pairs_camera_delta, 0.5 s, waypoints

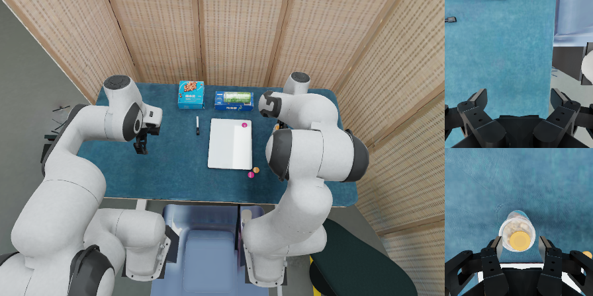R 278 -107 1171, -2 47 88, -6 88 -47, 49. L -289 -23 936, -2 47 88, -4 88 -47, 85. Camera 1124, 2 -47 -88

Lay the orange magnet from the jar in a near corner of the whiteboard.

R: position x=-1 y=+3 z=+7 rotation rx=+0.1 ry=-0.1 rz=+0.1 grip=-40
